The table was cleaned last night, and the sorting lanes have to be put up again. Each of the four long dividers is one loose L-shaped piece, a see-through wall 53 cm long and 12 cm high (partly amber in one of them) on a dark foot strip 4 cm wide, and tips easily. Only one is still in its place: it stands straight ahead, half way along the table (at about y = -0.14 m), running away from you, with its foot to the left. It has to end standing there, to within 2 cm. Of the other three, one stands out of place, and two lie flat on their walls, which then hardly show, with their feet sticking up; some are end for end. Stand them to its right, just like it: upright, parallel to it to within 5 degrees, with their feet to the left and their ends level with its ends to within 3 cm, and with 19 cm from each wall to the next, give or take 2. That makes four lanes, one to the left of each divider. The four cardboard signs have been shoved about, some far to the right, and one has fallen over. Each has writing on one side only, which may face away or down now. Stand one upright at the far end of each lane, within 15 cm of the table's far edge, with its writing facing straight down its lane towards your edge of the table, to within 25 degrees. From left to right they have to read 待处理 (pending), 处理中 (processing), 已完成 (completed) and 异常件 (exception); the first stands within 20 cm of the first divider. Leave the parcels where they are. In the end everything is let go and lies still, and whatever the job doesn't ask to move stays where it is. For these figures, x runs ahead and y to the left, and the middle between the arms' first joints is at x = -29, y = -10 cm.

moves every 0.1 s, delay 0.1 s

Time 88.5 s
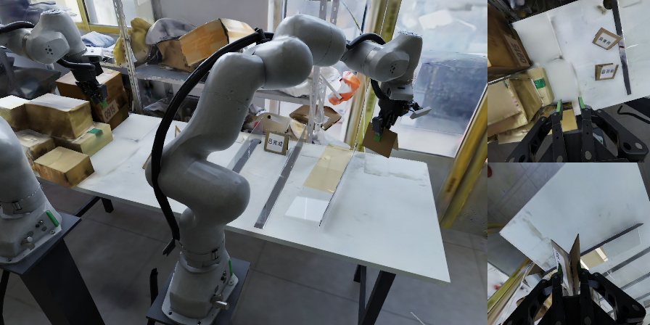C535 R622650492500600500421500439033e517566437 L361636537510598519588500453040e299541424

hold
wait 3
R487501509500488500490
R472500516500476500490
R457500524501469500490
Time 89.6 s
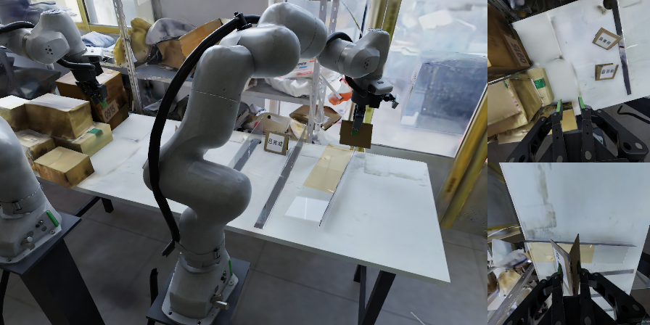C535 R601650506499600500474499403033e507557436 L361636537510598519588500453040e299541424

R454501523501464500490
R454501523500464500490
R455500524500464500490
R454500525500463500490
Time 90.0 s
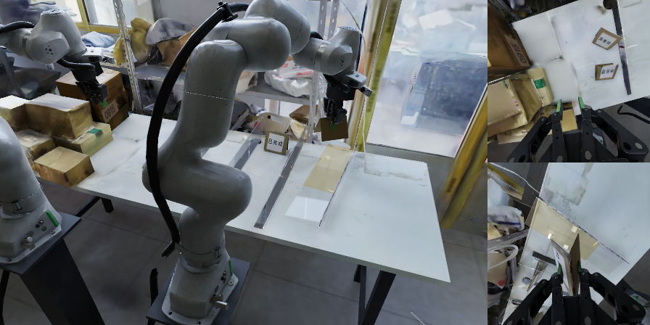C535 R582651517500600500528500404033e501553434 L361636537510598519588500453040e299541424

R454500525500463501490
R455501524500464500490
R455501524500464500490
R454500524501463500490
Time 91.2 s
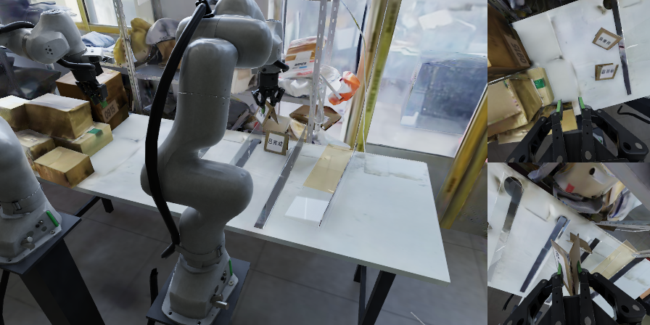C535 R524651550500600500593500537032e489553439 L361636537510598519588500453040e299541424

R456500526499463500490
R455501526499463500490
R455500526500464500490
R465500522500471500490
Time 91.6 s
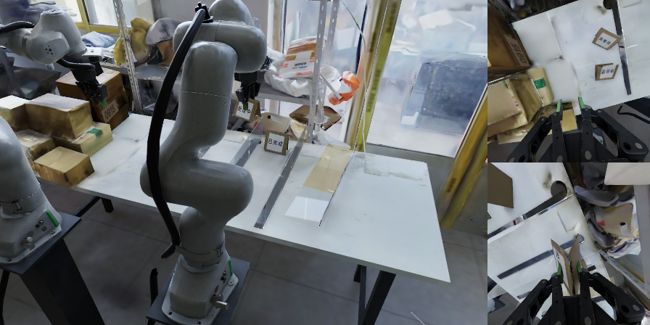C535 R504651561500600500559500580032e487557444 L361636537510598519588500453040e299541424

R473500517500478500490
R489500507499489500490
R497500502499497500490
hold
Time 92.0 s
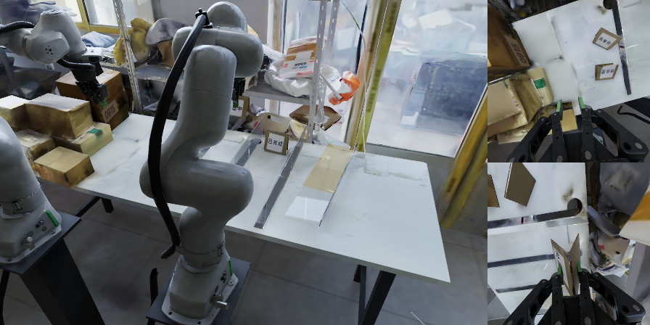C535 R495651567500600500537500593032e485561449 L361636537510598519588500453040e299541424

hold
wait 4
R500513500
R501525499
R500540500
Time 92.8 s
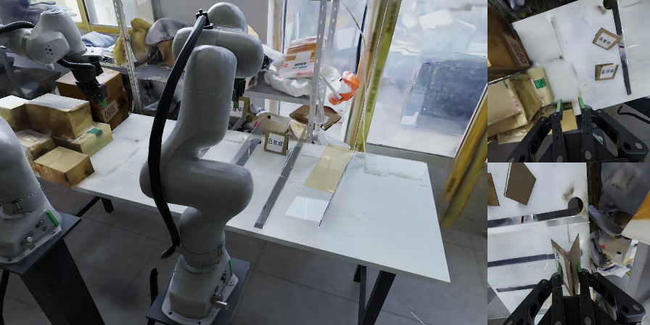C535 R495654566500600499537501593032e486562449 L361636537510598519588500453040e299541424

R499544501
R497544502
R496544502
R496537502
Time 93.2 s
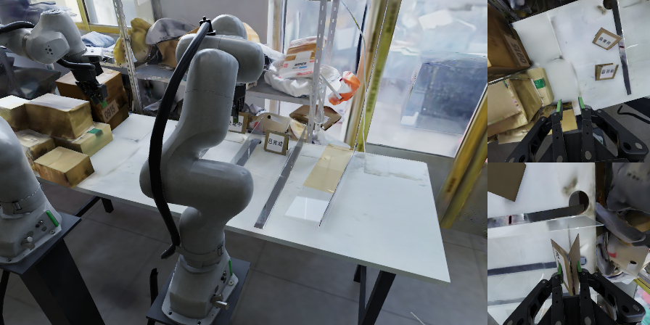C535 R494672567500600499536501593032e486567453 L361636537510598519588500453040e299541424

R496532502
R497524503
R497520502
R498513502
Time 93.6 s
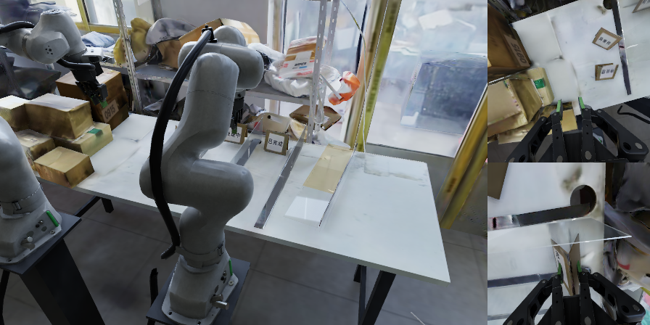C535 R492685567500600499536501593032e486572457 L361636537510598519588500453040e299541424

R499509501
R501505501
R501505500
R501503500501500500533
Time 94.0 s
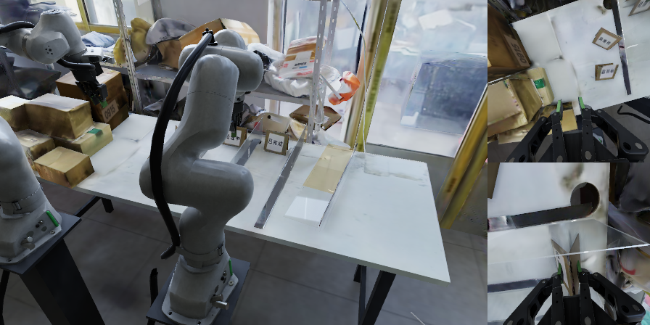C535 R492689568500600499537501593032e486574458 L361636537510598519588500453040e299541424

R500502500501500500533
R500501500500500500533
R501499499500500500526
R501499500500500500516
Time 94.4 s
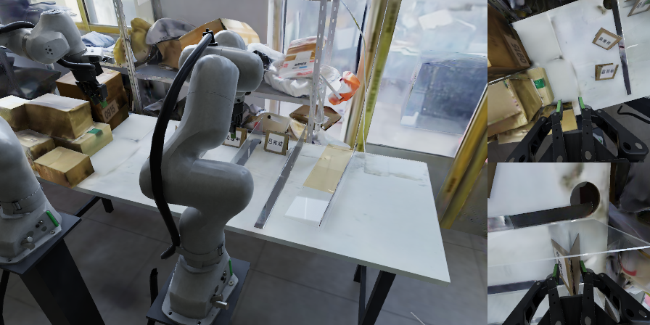C535 R492689568500600500536500593053e486574458 L361636537510598519588500453040e299541424

R500500500500500500507
hold
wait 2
R501483500
R501467500
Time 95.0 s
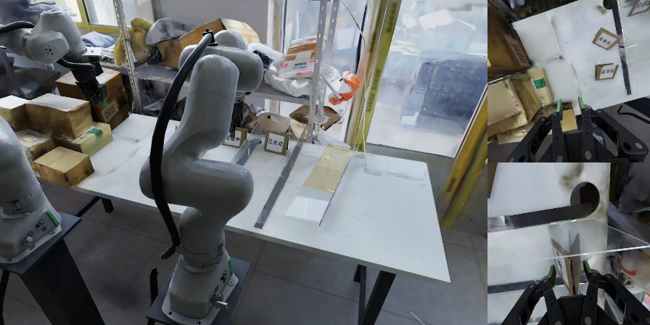C535 R492689568500600500536500593065e486573458 L361636537510598519588500453040e299541424

R500445498
R498438497
R508443491501505501475
R518450484502510502475
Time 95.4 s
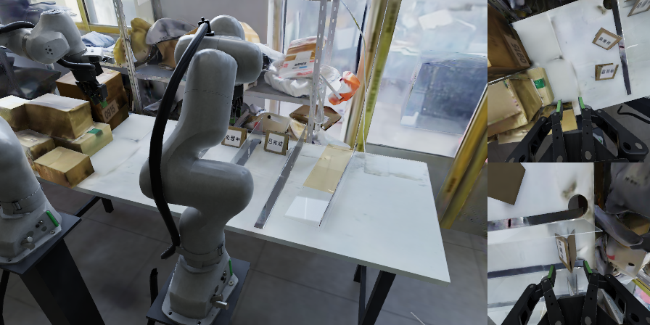C535 R492667568501600500538500593064e486565452 L361636537510598519588500453040e299541424

R539476468505519503478
R550495458506527504488
R556507452508529504500
R552504455508528504500
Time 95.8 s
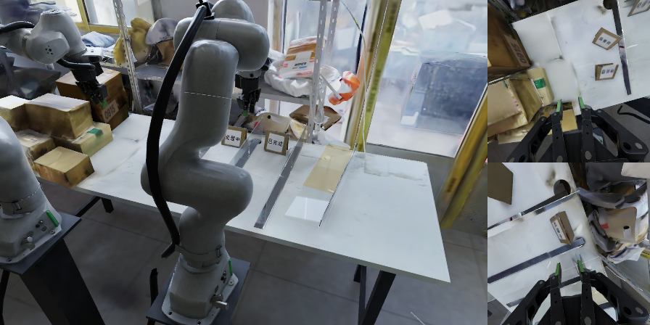C535 R510658555498600507565496576040e488553439 L361636537510598519588500453040e299541424

R550499456508528504500
R552501455507528504500
R553502456508528504500
R552501456508529503500
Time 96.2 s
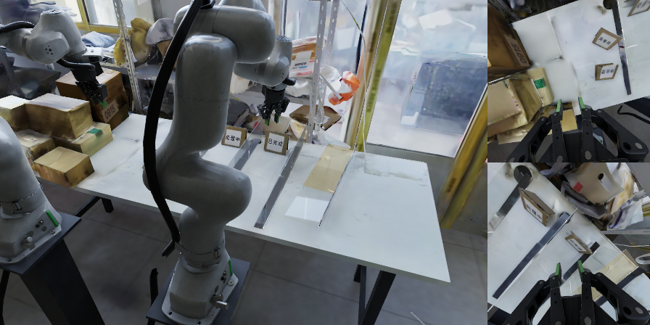C535 R533658537497598519590494542040e491545426 L361636537510598519588500453040e299541424

R552500456508529503500
R553501456507528504500
R553502457507528504500
R553502457507528502500
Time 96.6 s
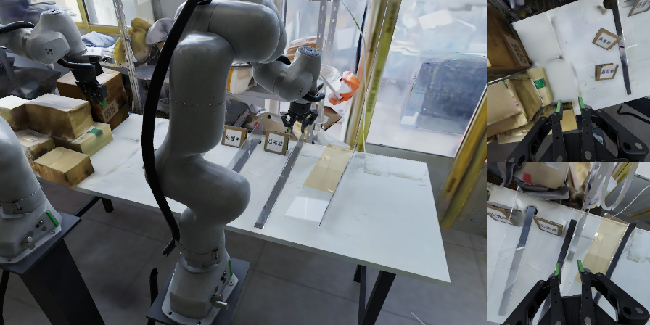C535 R556659519503596529600497500040e492541417 L361636537510598519588500453040e299541424

R550504458507528500500
R549506458507527499500
R538506468506520499500
R527505478504515499500
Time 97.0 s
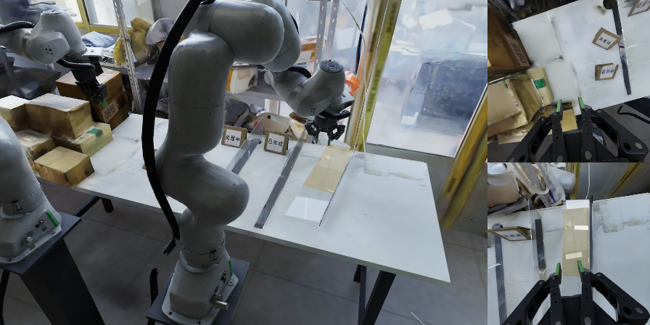C535 R578660501515593535592500461040e495540413 L361636537510598519588500453040e299541424

R511502492502507499500
R504501497
hold
hold
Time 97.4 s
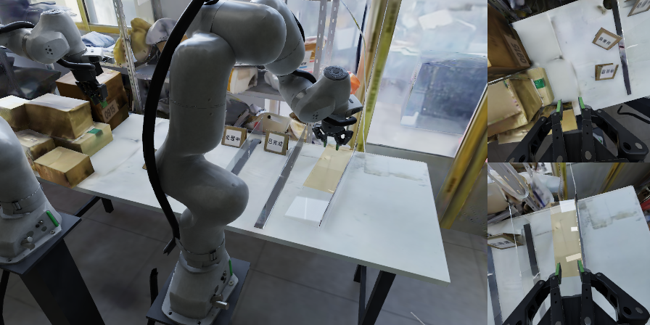C535 R582661498519591536588500453040e496541413 L361636537510598519588500453040e299541424

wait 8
R506511496494500503500
R513522493488500507500
R525534490481501510500
R529538492478501511500
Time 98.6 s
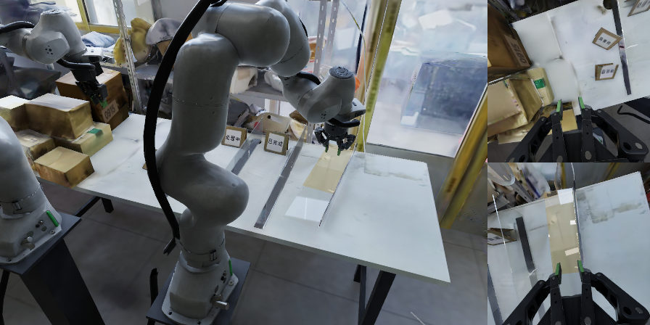C535 R585667495513596525588500453040e499543417 L361636537510598519588500453040e299541424

R524536493481500510500
R518532496486500508500
R509527498493500504500
R505525500497500502500
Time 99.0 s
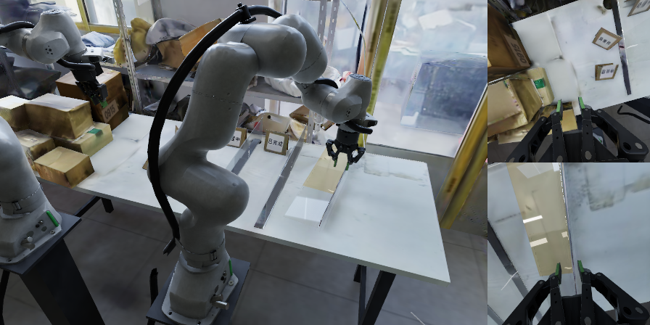C535 R594682491501600501588500452040e510555430 L361636537510598519588500453040e299541424

R501523502500500500460
R500522502500500500460
R500513502501500500462
R500505503501500501472
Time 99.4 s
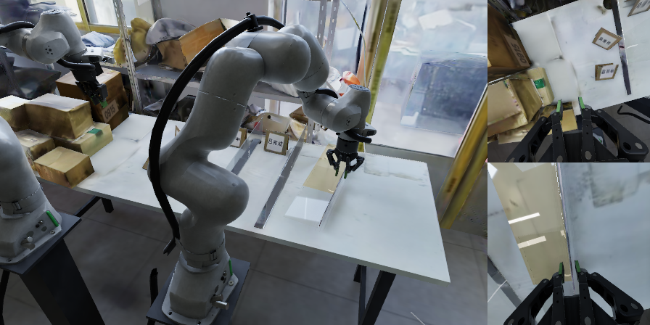C535 R594691491500600499588499452023e513559433 L361636537510598519588500453040e299541424

R501498502501499501482
R499499502500499501492
R498500502500500500495
R499500502500500500495
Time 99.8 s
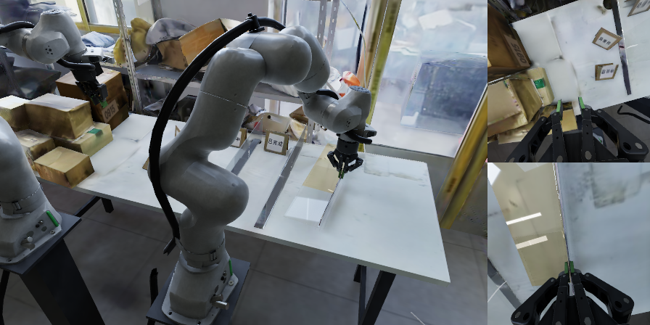C535 R595691491500600500588500452006e514560433 L361636537510598519588500453040e299541424

R499487501500500500495
R499473501
R499465501
R498468500
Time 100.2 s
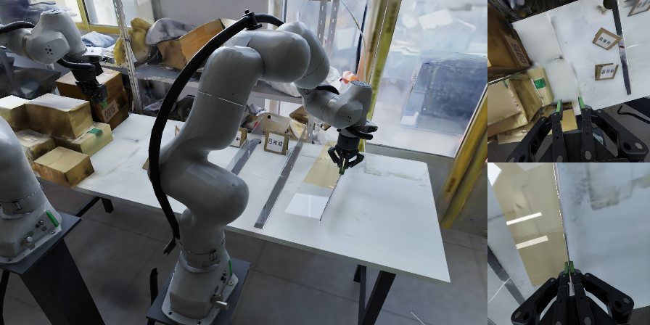C535 R595684492500600500588500452006e512558432 L361636537510598519588500453040e299541424

R499486500
R499496501
R500501501
hold
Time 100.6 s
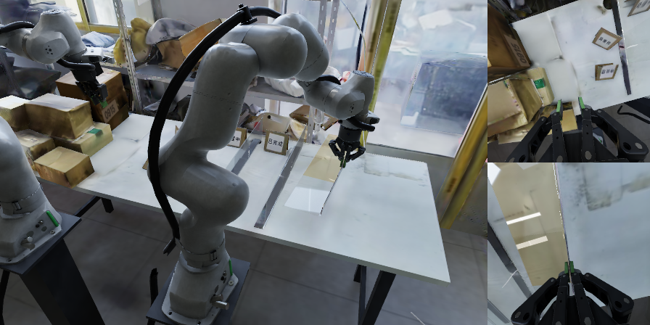C535 R594679491500600500588500452006e510554430 L361636537510598519588500453040e299541424

hold
hold
hold
hold
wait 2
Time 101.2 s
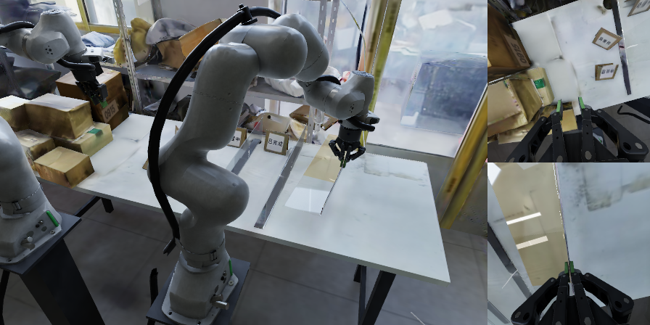C535 R594679491500600500588500452006e511555429 L361636537510598519588500453040e299541424

hold
R496501494505499510495
R494502487510498519495
R497502481513498525495
R498502482513497524495
R491504488512497525495
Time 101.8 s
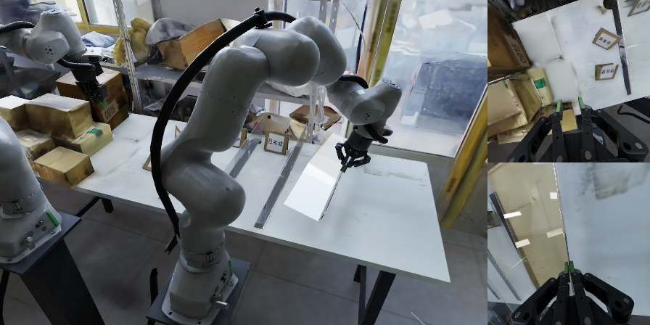C535 R592679485474596512585529456006e519557425 L361636537510598519588500453040e299541424

R493503488512498525495
R496503485512498525495
R497504486513498525495
R499513491511498523495
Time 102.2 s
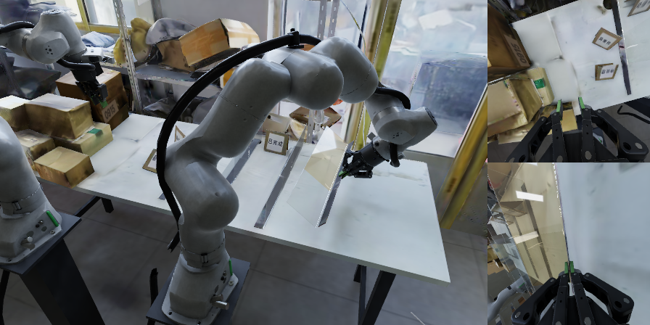C535 R589681479442577526569564467006e533569420 L361636537510598519588500453040e299541424

R502519496510499521495
R503523500506499513495
R503520501503500506495
R501511502
